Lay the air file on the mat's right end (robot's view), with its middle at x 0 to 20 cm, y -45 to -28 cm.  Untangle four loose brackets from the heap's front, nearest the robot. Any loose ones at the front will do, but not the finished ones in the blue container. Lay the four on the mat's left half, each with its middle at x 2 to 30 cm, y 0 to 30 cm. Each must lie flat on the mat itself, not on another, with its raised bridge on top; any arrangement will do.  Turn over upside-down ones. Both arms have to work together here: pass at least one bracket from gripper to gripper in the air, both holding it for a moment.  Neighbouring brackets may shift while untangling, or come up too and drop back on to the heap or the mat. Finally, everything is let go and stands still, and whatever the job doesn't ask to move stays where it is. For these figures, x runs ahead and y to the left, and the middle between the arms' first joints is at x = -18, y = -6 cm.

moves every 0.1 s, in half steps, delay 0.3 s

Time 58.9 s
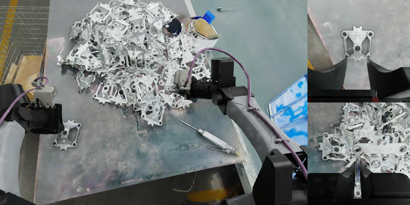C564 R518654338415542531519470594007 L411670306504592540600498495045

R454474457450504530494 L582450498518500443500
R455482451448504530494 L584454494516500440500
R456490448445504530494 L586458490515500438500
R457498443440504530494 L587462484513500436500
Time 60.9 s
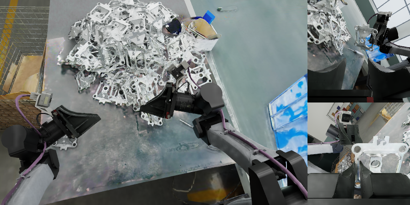C564 R490634311401494516506576565007 L460638306578497562534418454050

R478518496453514514494 L535516507474498481500
R481522501460514509494 L531518505485498489500
R485522503464514508494 L520516500490496493500
R487520502468512510494 L512518499490496493500
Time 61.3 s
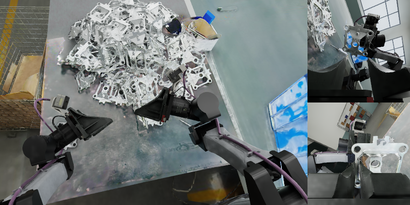C564 R487632307402489519500587550007 L469638304581492559513406469050

R487518502468512510494 L508518497491498494500
R484522502467512509494 L509518496489498495500
R485526503466512507494 L509518496489498495500
R488526504470512507494 L511518495492498496500
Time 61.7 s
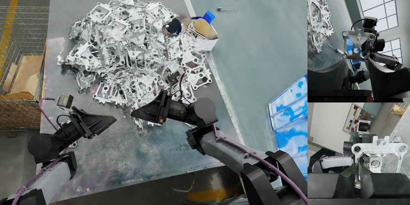C564 R485630305403485521495591540007 L471638305580491559511405471050

R493526510476512505494 L510516493495500496500
R495528511481512501494 L510516493495500496500
R497530512484510499494 L510516493493500497500
R497532510486510498494 L510518493492500496500
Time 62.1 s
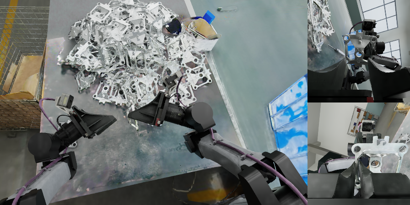C564 R483629304404483524491595531007 L471639305580492560511405472050

R497532510486508498494 L510518493492500496500
R497532510486508498494 L510518493493500497500
R497532510486508498494 L510516493493500497500
R496532508486508498494 L510516493493500497500
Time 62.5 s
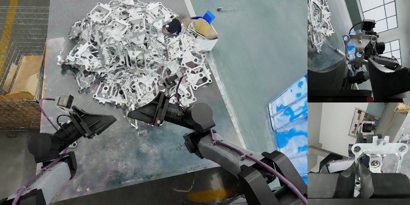C564 R483629304405483525491595531007 L471638305580492560511405472050

R497532510486508498494 L510518493493500497500
R496528508489508498494 L510516493495500496500
R496528508489508498494 L510516493495500496500
R496528508489506498494 L510516493493500497500
R497526507490506497494 L510518493492500496500
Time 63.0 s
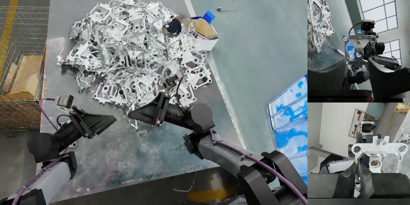C564 R483630304405483526491595529007 L471639305580492560511405472050

R497526507492506499494 L510518493492500496500
R497526507492506499494 L510518493492500496500
R497526507492506499494 L510518493492500496500
R497526507490506497494 L510518493492500496500
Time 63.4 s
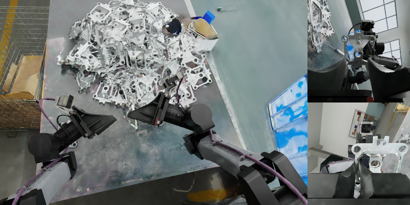C564 R482630304405483526491595529007 L471638305580492560511405472050

R497526507490506497494 L510518493492500496500
R497526507492506499494 L510518493492500496500
R497526507492506499494 L508514494495500496500
R497526507490504497494 L506510498
R496526508490504497494 L503506500
R497526507490504497494 L501508502
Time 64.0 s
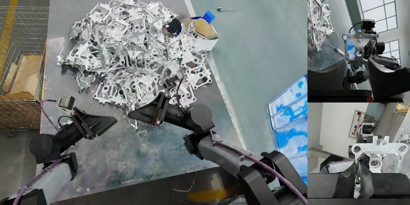C564 R483630304405483527491595529007 L471640305580492560510404474050

R497524507492504499494 L501508502
R496524508492504499494 L500508500
R497526507490504497494 L512506503
R497524507492504499494 L526504506500498500500
R496522505492504499494 L536502509503498500500
R497522507492504499494 L537500510506496501500
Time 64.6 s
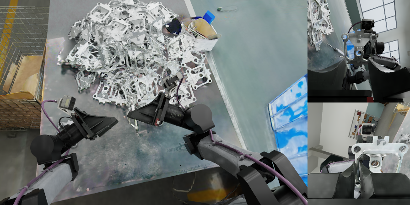C564 R482630304405483527491595529007 L472639304580491560510404474050

R497522507492504499494 L531496512508496501500
R497522507493504497494 L525496511508494501500
R497522507493504497494 L521498509507494503500
R497524507493506497494 L513498508506496501500
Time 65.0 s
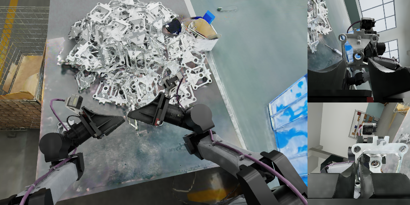C564 R482630304405483527491595528007 L478640305580491559508404473050

R497524507493504497494 L510498507506496501500
R497522507493504497494 L512498506504496502500
R497522507493504497494 L515498507506498501500
R497522507493506497494 L516498506507498503500
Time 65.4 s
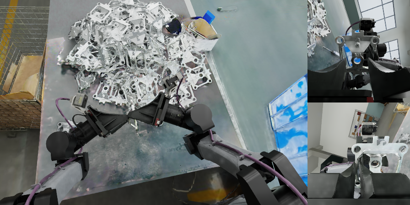C564 R482630304405483527491595528007 L482639307580489560509405471050

R497524507493506497494 L512498506507498503500
R497522507493504497494 L506500505505498504500
R497524507493504497494 L502500506
R497522507493504497494 L501500504
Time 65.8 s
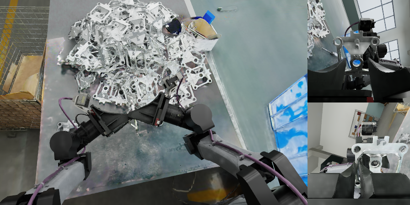C564 R482630304405483527491595528007 L484639307579488560508405470050

R497524507493506497494
R497522507493506497494 L501500504503498500460
R497522507493504497494 L500500503503498500460
R497522507493504497494 L500500503501498502468
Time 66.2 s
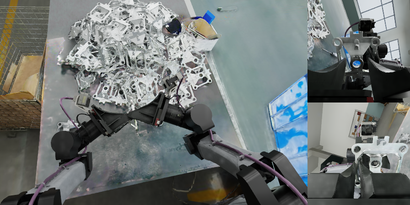C564 R482630304405483527491595528007 L484639307579488560509405469050

R497524507493506497494 L501500502501500502474
R497524507493506497494 L501500502503500500474
R497524507493506497494 L501500502503500500474
R497524507493504497494
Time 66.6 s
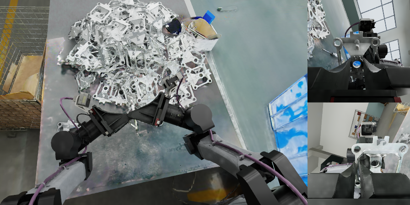C564 R482630304405483527491595528007 L484639307579488560509405469027

R497524507493504497494
R497522507493504497494
R497522507493504497494
R497522507492504499494
R497522507492504499494
R497522507492504499494
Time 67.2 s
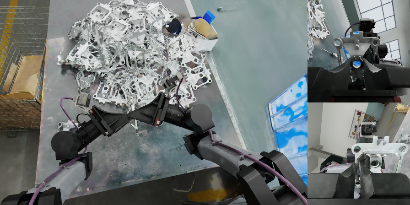C564 R482630304405483527491595529007 L484639307579488560509405469027

R497522507492504499494
R497522507492504499494
R496520505492504499494
R498516504493504497494 L501494502
R498514504493504497494 L500492500
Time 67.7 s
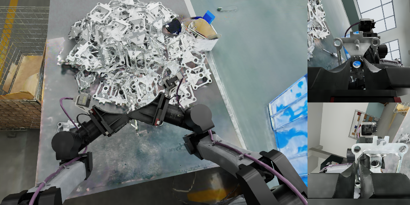C564 R482631304405483527491595528007 L484639307579488560509405469027

R498514504493504497494 L500492500
R498514504493502497494 L500492500
R498514504493502497494 L500492500
R498514504495502496494 L500492500
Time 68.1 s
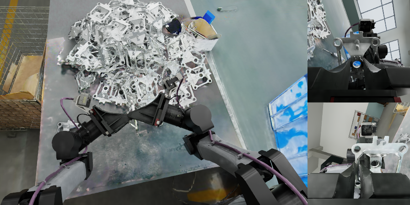C564 R482631305405483528491596528007 L484640308579488560509405470027

R498514504495502496494 L500492500
R498514504496502498494 L500492500
R498514504495502496494 L500492500
R497514502493502497494 L502494499
R497514502495502496494 L500494500
R497514502495502496494 L500494500
R498514504495502496494 L502494499
R498514504495502496494 L500494500
R497514502495502496494 L502494499
R497514502495502496519 L502494499
R498514504495502496519 L502494499
R498512501496502498515 L502494499
R500506500 L497492500
R500506500 L499494498
R499506498 L499494498
R531508505 L499492498
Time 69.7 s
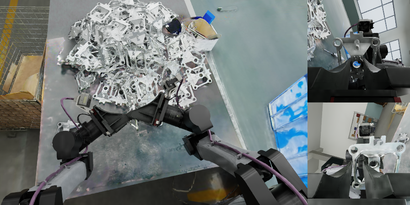C564 R482632305406484529492596526024 L485640308579488561510405469027

R560508511 L499492498
R556508509 L499492498
R561506510501498492500 L499492498
R570506512505498487500 L497492500
R565504512505500487500 L497492500
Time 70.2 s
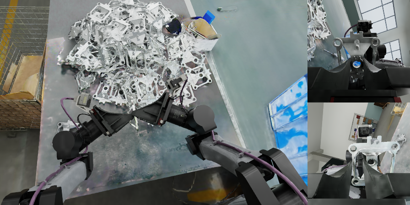C564 R488633308407484532492596525025 L485640308579488560510405469027

R543502511515502477500 L474506484496500515490
R519500509520502466500 L450520472493500532490
R512488521534506458508 L433524457499502547490
R511464536549508458508 L428524448512506555490
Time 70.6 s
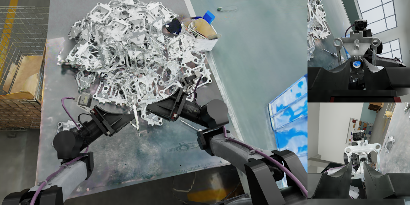C564 R497637313407492537499598519025 L485640308579490560510405471027

R512458548555510456508 L433524447520512559490
R512462555555514456500 L432522453527514562490
R513468560552516453505 L428520458531516564490
R510468559550516452500 L426522465532516566490
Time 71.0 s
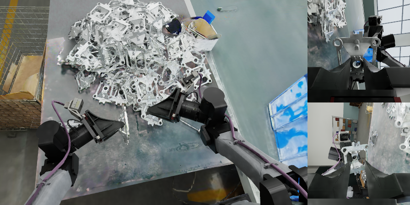C564 R498644314409516538522596514033 L475647302577516561527404491027

R507466559547514452506 L421526468530516567490
R510464562545514453500 L417530470525514566490
R511470563541516451505 L416534472519514565490
R511480563537518452500 L415538470514512564490
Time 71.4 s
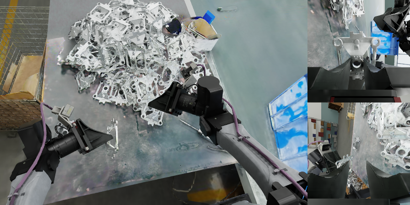C564 R500647322420536549551583523040 L463654292573541555554416491027

R512488565533518450506 L415542467507510561490
R515492566528520450500 L416542462503508559490
R515488566528520450506 L416538462499508557490
R515484566528520450500 L417536459496506557490
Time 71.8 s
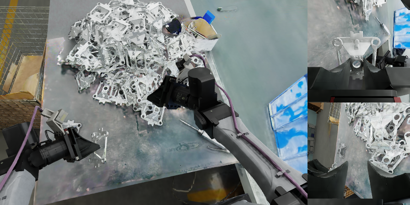C564 R501647328433546558569567527045 L452659286562558553574434486027

R511494563526518454500 L415536457493504556490
R507502564524516458500 L416538452492504555490
R501512553517512473500 L420544444488502553490
R495514545513506483500 L424554439484502550490
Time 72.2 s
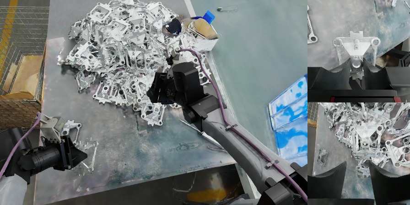C564 R501651335452556567586544525051 L440665281543575550590459484027

R494496533511502495500 L434572442483500544490
R493478522512500499500 L442582446485500538490
R492466516511498502500 L464570452485500523490
R492466513510496503500 L482572461488500511490
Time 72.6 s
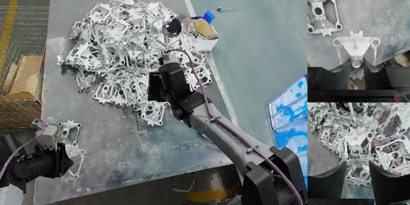C564 R502658341465560572593529521052 L427670276520585549598487483027

R491468511508496501500 L495578476492498503490
R491466511508496501500 L504586475490498497490
R491466511507496503500 L511590470487498492490
R491466511508496504500 L513586471487498489490
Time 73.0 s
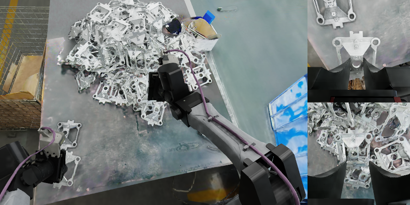C564 R502659342466559573594528521052 L419679273506588547598502482027

R491466511508496504500 L513580471487498489490
R491466511508496504500 L515560472487498489490
R491468511508496504500 L515546470489498491490
R491468511507496503500 L515544470487498489490
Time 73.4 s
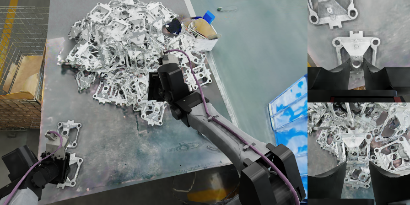C564 R502659342466559573594527521052 L418688273505588547598504483027

R491468511507496503500 L514544468487498489490
R491466511508496504500 L514534468487498489490
R491466511508496504500 L515524470487498489490
R491466511508496504500 L515524470489498491520
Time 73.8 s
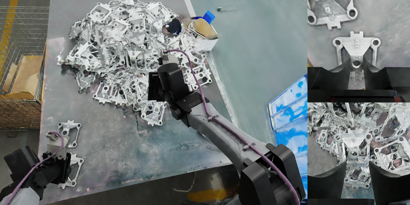C564 R502659342466559573594527521052 L418689273505588548598504483027

R491466511508496504500 L513524471489498491520
R491466511507496503500 L513524471489498491517
R491468511507496503500 L513522473489498491500
R493476507504496502500 L511522475491498491500
R496488501 L511520477491498491500
R496490501 L511520477491498491500
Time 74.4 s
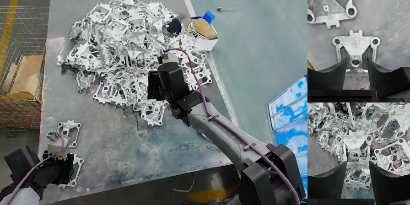C564 R502657343466558574594528522052 L419690272505588546598504482045

R496488501 L511490477491498491500
R496490501 L511460477491498491500
R496488501 L503448490
R496488501 L494432502
R496488501 L498428497
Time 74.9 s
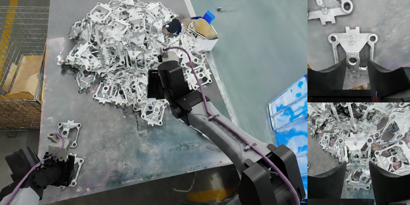C564 R501656343466557574594528522052 L420689270508590542598500482046

R496490501 L499438496
R496490501 L497432500506494498500
R497490500 L500428497506490498500
R498492501 L502430496508488497500
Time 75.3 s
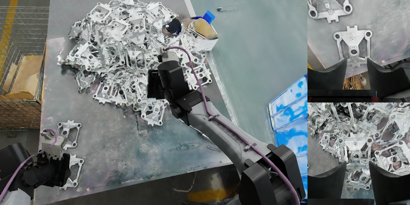C564 R501656343466557574594528522052 L420678269508590542598500482046

R498492501 L503424500510482497500
R498492501 L508424497511480495500
R497492500 L508424497511478492500
R497492500 L509422499511476492500
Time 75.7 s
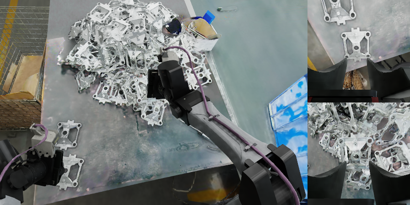C564 R501656343466557575594527522052 L420665270505588547599503484046

R497492500 L510422497511476492500
R497494500 L510428497511478492500
R498494501 L508452497507482493500
R497494500 L508464497504484492500
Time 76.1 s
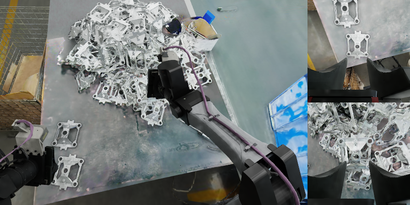C564 R501655344466557575594527522052 L420651271500585553600504493046

R497494500 L509472496501486492500
R497494500 L509470496501486492500
R497496500 L508472497503488493500
R499496498 L507478495503490493500
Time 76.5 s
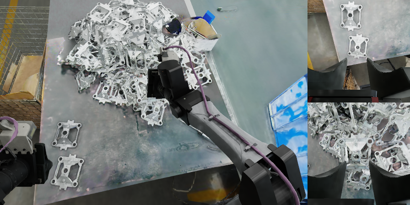C564 R501655344466557575594527522052 L421641271496581558600505501046

L508484494501492492500
L508486494500492493500
L508486497500492493500
L508484497501492494500
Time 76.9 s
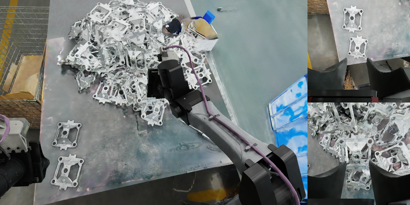C564 R501655344465557575593527523052 L421637271494579560600504505046

L507488495500492493500
L505496494500494493500
L505500494498494494500
R501496502 L505504494498496494500
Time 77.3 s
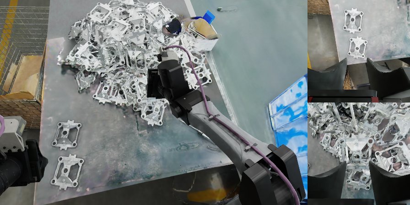C564 R501655343465557574593528523052 L421633272492578562600504507046

R501496502 L504504495498496494500
R501496502 L505506497497496492500
R501496502 L505506497497496492500
R501496502 L505506497497496492500
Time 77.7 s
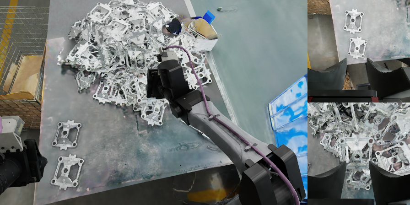C564 R501655343464557574593528523052 L421633271492578562600504508046

R501496502 L505506497498496494500
L505506497498498494500
L505506497497498495500
L505504497497498495500
L503504498497498495500
L503504498
L503506498
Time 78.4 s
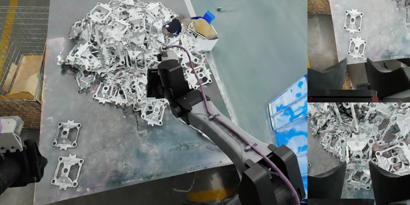C564 R501655343464557574593528523052 L422633271492578562600503509046

L503508498
L503508498
L503508498
L503508498
L503508498
L502506499
L502506499
L501504502
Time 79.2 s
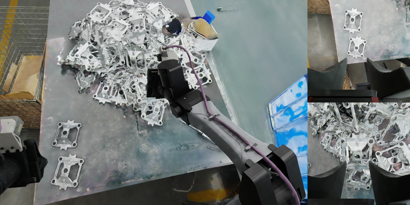C564 R501655343464557574593528523052 L422632271492578562600503509046

L501504502
L500504500
L500504500
R493510505 L500504503
R490522510 L500504503
R486534515 L500504503
R480548517 L500504503
R479564515495500496500 L500504503
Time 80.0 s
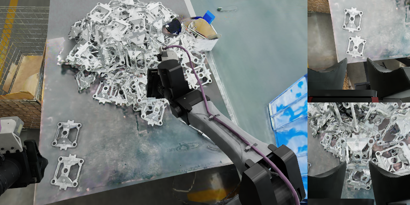C564 R501655344464557574593528524052 L422633271492579561600502510046

R478564513495502496500 L498504501
R475560513
R476556515
R483546510
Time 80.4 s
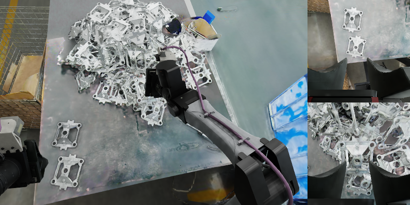C564 R499658346464556575593528524052 L422633271493579561600502510046

R489534505
R492522503
R492518503
R492520503499502498460
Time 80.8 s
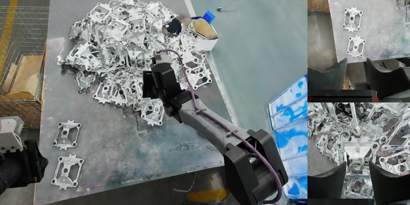C564 R496664348464557574593527524052 L422633271493579561600502510046

R496520501498502497460
R496516501499502498466
R496516501497502500474
R496516501497502500474
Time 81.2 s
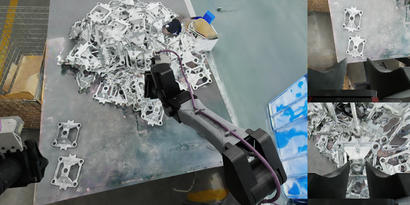C564 R496664348464556574593527524031 L422633271493579561600502510046

R496516501497502500474
R499504496
R506490491
R510476486
R514462482
R518440477
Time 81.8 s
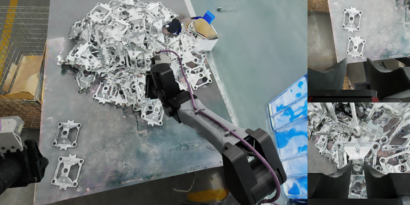C564 R496665348465557574593527524027 L422633271493579561600501509046

R518418477505500504490
R518400480509502506490
R517388483510502507490
R519390482509502506490
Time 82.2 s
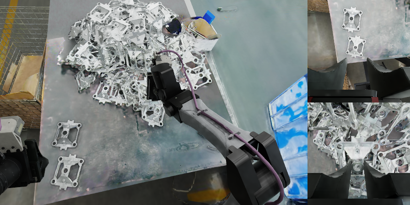C564 R499663344467562571594525522027 L422633271493579561600501509046

R519392482509502506490
R515420490509502506490
R509446496508502504490
R508470497
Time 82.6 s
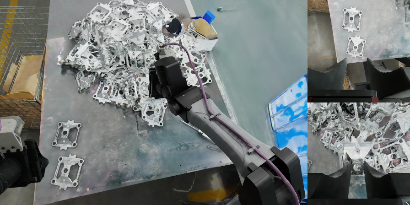C564 R500651341466561572594526523027 L422633271493579561600501509046

R510480497
R509478499
R509478499
R509478499
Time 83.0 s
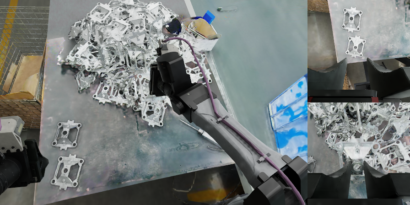C564 R501645340466559573594526523027 L422633271493579561600501509046

R509478499
R509478499
R507478500
R504480499
R503490500
R503496500
R503498500
